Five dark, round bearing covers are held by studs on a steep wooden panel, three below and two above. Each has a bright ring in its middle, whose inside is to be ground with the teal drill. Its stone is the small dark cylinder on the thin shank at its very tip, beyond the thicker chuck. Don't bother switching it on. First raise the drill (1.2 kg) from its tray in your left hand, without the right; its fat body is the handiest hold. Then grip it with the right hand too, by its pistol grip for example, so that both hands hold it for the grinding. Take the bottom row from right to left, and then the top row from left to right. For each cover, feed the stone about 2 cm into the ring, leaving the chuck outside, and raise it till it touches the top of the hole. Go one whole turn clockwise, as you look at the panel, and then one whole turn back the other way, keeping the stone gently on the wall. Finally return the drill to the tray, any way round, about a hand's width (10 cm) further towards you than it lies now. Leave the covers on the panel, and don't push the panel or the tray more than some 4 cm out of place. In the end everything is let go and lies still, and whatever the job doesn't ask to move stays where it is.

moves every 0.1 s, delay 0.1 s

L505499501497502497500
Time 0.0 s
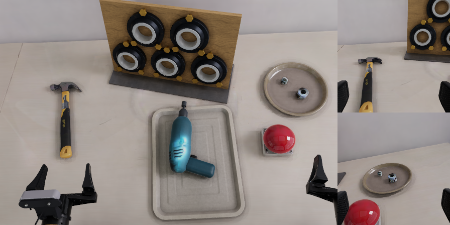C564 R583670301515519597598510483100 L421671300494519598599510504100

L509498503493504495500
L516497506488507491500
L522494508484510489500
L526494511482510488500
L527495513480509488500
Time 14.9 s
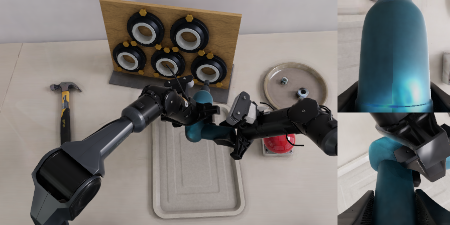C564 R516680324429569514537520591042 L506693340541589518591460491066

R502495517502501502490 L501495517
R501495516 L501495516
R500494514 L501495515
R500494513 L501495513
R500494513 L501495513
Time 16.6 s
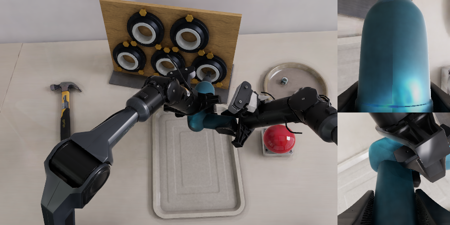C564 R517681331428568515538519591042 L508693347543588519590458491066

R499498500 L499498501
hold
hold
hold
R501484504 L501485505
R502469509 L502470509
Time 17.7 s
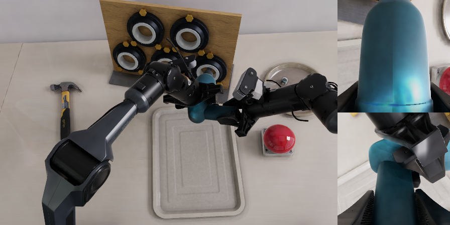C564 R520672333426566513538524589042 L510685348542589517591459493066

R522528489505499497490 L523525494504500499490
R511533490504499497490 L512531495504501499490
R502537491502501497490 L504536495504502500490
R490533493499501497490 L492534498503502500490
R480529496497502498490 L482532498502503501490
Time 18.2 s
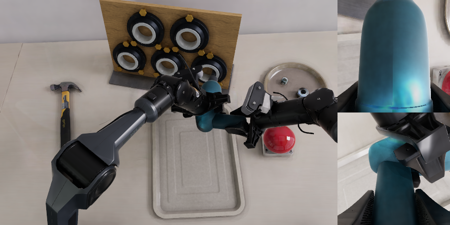C564 R523682330427566516535516592042 L513694346543588520590457493066

R472519500496502499490 L472522501501503501490
R467509503497502500490 L467512503500503502490
R470496506497502500490 L470499505500502502490
R473487508497501500490 L472490506
R482479508 L481482505498501502490
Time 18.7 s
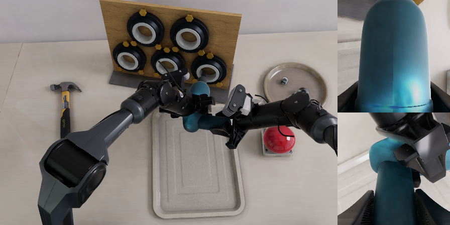C564 R512683332427566517539520590043 L503695349545587522589457489066

R490474508 L487477505496500502490
R502474506502497497490 L499474503496499502490
R512474504504496497490 L508473502497499502490
R524481501506496496490 L520479499
R532488498507495496490 L529485497
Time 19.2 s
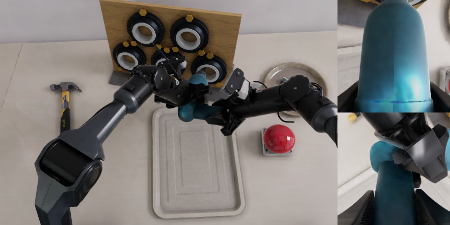C564 R512672335426565514541527587043 L504685351543588518590458490066

R535500494508495496490 L533497494
R535510491508495495490 L534507492
R515505496507496495490 L515502499
R495496503506497496490 L496493506503501500490
R480496507505498497490 L481495510504502500490
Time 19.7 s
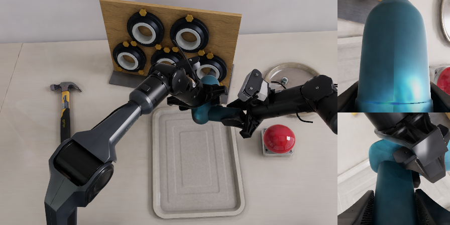C564 R520672333426566513538525589042 L511685348542589517591458494066

R471500509505499497490 L471499511504502500490
R470512506506498497490 L470511508504502500490
R473522502505498497490 L473522504503501500490
R484531498505498497490 L483530500503501500490
R492536495505497498490 L490534496
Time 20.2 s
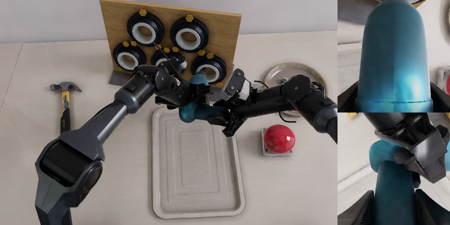C564 R511675334427567515540523589043 L502689350544587520590456491066

R504537491504497498490 L501535491
R513537488503497498490 L510535487
R524530486501497498490 L520529484497500503490
R532524485500497497490 L529523483496500503490
R536510488499497497490 L533509486496500502490
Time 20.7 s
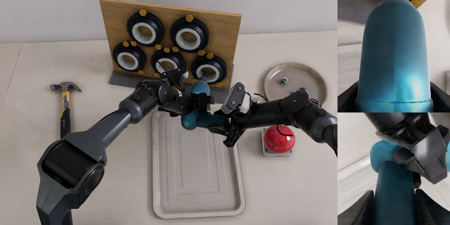C564 R515684332426565517538519590043 L506696348544587523590457490066

R536498490499498497490 L533498489496501502490
R528487494498499497490 L525487494497501502490
R520479497498499497490 L518480497497502503490
R508475501498500497490 L507477502499503502490
R500472505499500497490 L500474507501503502490
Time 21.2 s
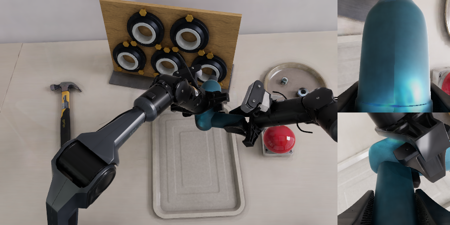C564 R523678331425565515537522590042 L513690347542589518591458495065

R489476507501500496490 L490477511503503501490
R480479510503500496490 L481480513505504500490
R472490510504500497490 L473491513506503500490
R470499509505499498490 L471500512505503500490
R477504507505498498490 L477504509505502501490
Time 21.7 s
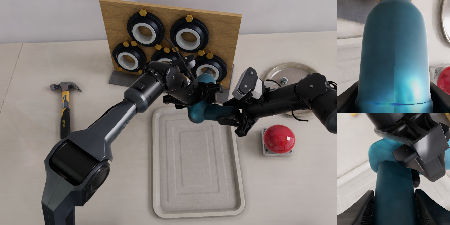C564 R515672334427567514539525589042 L506685349543589517590457494065

R491508502505498498490 L491508503504502501490
R501510497506498498490 L500509498504501501490
R505512495506498498490 L504510496504501501490
R506512493505498498490 L506510494503502501490
R507510493503498498490 L506510493
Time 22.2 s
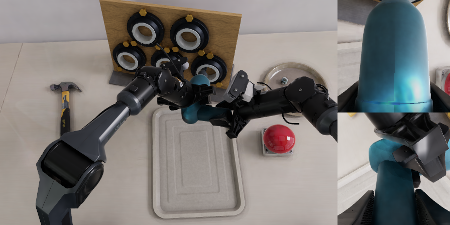C564 R514675333427566515539522589042 L505687349543588519590457493065

R508509493503498498490 L507509493
R508509492503498498490 L507509493
R507510492503498498490 L507509493
R507510492503498498490 L506509493
R505508494503498498490 L505508494
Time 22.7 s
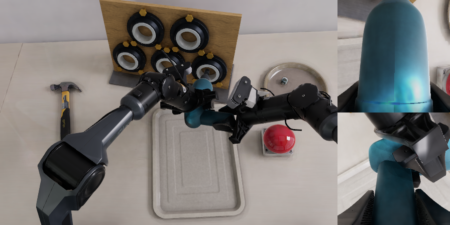C564 R516677331427566516539522589042 L506690347543588520590457493065

R504506495503497498490 L503506496
R503504496502497498490 L502504497
R502503497502497498490 L502503497
R502503496502497498490 L502503497
R502503496502497498490 L502503497
R502503496502498498490 L502503497
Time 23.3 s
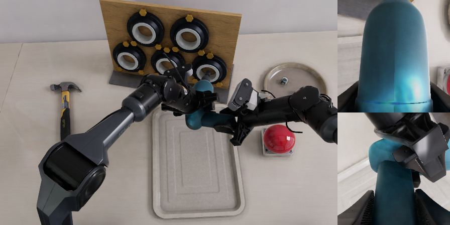C564 R516678331427566516539522590042 L507690347543588520590457493065

R502503497502498498490 L501503497
R502502498 L500502498
R501502499 L500502499
L499502499
L499502499
L499502499
L499502499
L499502499
L499502499
L499502499
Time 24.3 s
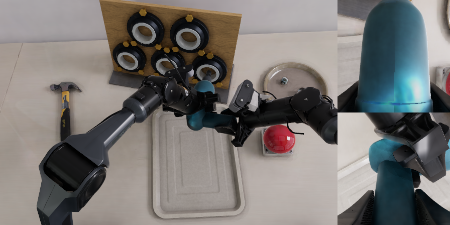C564 R517678330427567516539520590042 L508690347544587520590457493065

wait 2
R497497488 L497498487
R494494477 L494495476
R481492475 L480495475
R469492480 L468495480
R473494490 L473496489
R469496500 L470498499
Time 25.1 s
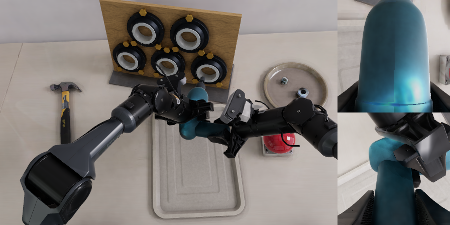C564 R509676322428567516538520590042 L500689338543588519590457493065

R465496507 L466498506
R458496511 L458499510501500500490
R469497509 L469499507
R468498508498500501490 L468500506
R464498508497500501490 L465501506
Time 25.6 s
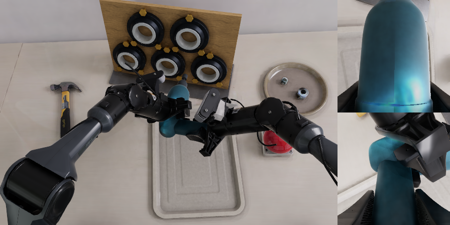C564 R497676325428568517537517591042 L487687342544587521590457492065

R459498509497500501490 L459502506
R468498506497500501490 L470501504
R480501512497501501490 L481503510
R488503518497501501490 L490504515
R491504521496501501490 L493505518
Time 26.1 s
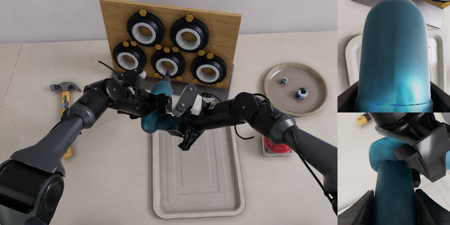C564 R485676330428567517536516592042 L476687346544587523590457493065

R494505517496501500490 L496506515497501499490
R498505513495501500490 L500507511497501499490
R501505511495501501490 L503507508497501499490
R502505510495501501490 L504506507497501499490
R501504509496501501490 L504506507497501500490
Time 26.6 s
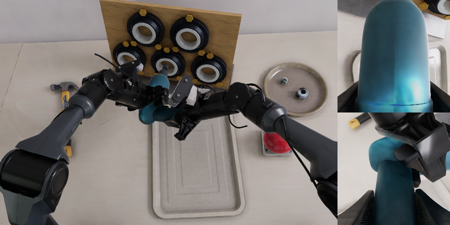C564 R484677335428568517536516592042 L474689352544587523590456493065

R501503508496500501490 L504505506497501500490
R501503508496501501490 L504505506497501499490
R501503508496501501490 L503505505497501499490
R501502506496501501490 L502504502497501500490
R500501504496501501490 L502503500497501500490
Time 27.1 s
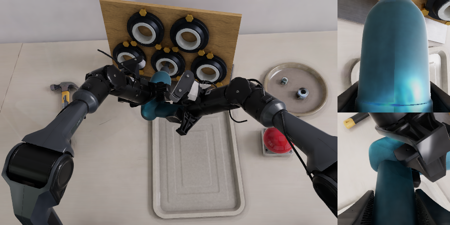C564 R485678339429568517537516592042 L475690356544587522590456493065

R500500502496501502490 L502503498497501500490
R500501501496501502490 L501503498497501500490
R500501500496501501490 L501503497497501500490
R499501500496501501490 L501503497497501500490
R499501499496500501490 L501502497
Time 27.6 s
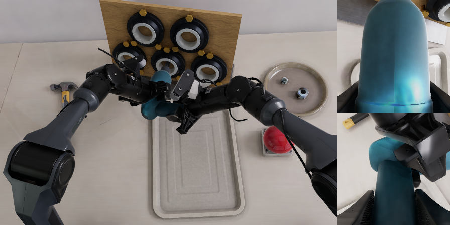C564 R485679339429568516537517592042 L476690356544587521590456493065

R500500500497501501490 L501501498
hold
hold
hold
hold
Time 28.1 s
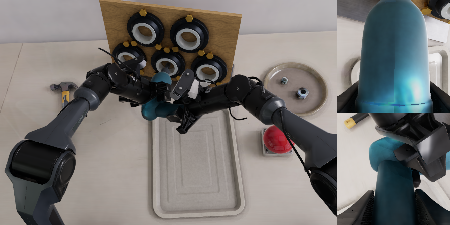C564 R485679339429568515537519591042 L476691356544588520590456494065

R499487504 L501487503
R500474508 L501474507
R503473507 L505473507
R507477505 L508477506
R517494497 L518493499
R525504494 L527502496
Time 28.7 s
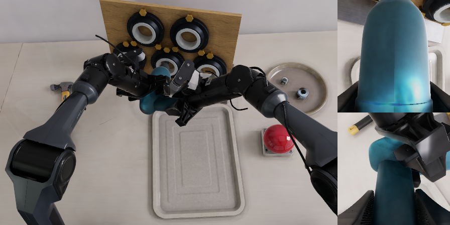C564 R485672341428568513537522590042 L476685357543589517590457495065

R525515492503499499490 L526513494503500498490
R521524491503499499490 L522522494504500498490
R510528492 L511527496505500498490
R501530493 L503530496504501499490
R488526495499503500490 L491527498503501499490
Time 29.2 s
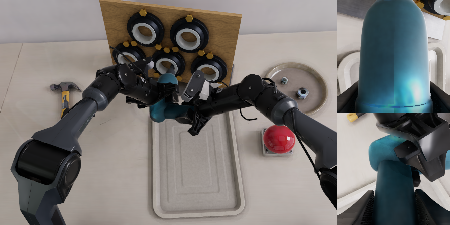C564 R491681338428568514533516593042 L481692354544588519590456495066

R478524498497504501490 L481526499
R471515502496505501490 L472518502
R467506505497504501490 L469509504
R469493508497504500490 L471497506
R473484509497503500490 L474488506
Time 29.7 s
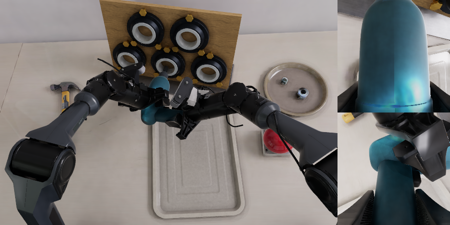C564 R482685339428568515535518592043 L472696356545587521589456489066

R482475510498502500490 L483479506497497500490
R489469511 L489473506496496500490
R501469510 L500471505496495500490
R511468509504500500490 L510470504497494499490
R523474506505500500490 L521475502499493498490
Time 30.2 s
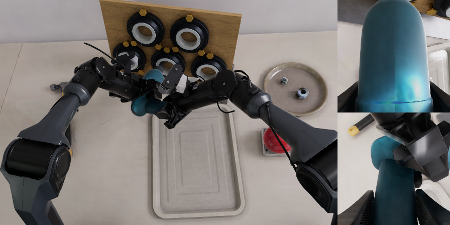C564 R478676341428568511537525590043 L470688358544588517590458487065

R531480502506500499490 L529480501499493498490
R534492498506500499490 L533492497500493497490
R534501495506500499490 L533501495500493497490
R513495502506500500490 L513496503501493497490
R494486510505502500490 L495487511502494497490
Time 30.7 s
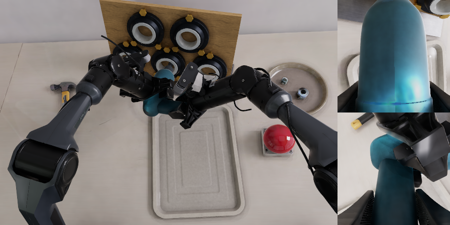C564 R488675339428569510534523591043 L478686355543589516590459490066

R478486513503503501490 L480488514503495497490
R470489515504504501490 L472492515503496497490
R470502511504504501490 L471505511503495497490
R472513507504504502490 L473516506502495497490
R482522503504503502490 L483524502502495497490
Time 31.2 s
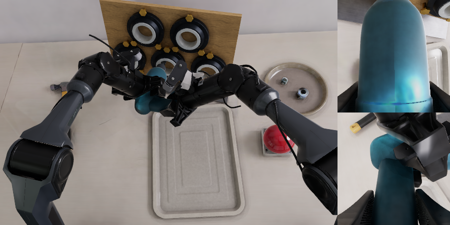C564 R479676341429570510535522591043 L470688357544589516590458489066

R490527500504503502490 L491529499502494497490
R503528497503502502490 L502529495501494498490
R512527494502503501490 L511529491499494498490
R523520493500503501490 L522522488497493498490
R531512492499503500490 L529515487495493498490
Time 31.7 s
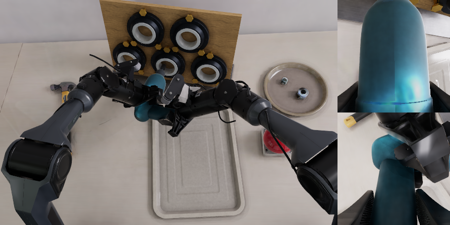C564 R480686338428568513534518592043 L471696355544587521589458485066

R534499494499503500490 L533502490495493498490
R534489497498503500490 L533492493495493498490
R527478501498504500490 L526482498495493498490
R520470503497504501490 L520475501495494498490
R509465507497505500490 L509470505497495498490
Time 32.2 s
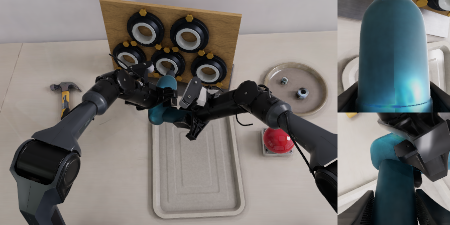C564 R490682337428568513533518593043 L480693354543588519590458490066

R499461511498504500490 L502467510499496497490
R487465513499504500490 L490470514501496497490
R477470515501504501490 L481474517503497497490
R471483516503505501490 L473486517504497498490
R468492514503505502490 L472495515504497498490
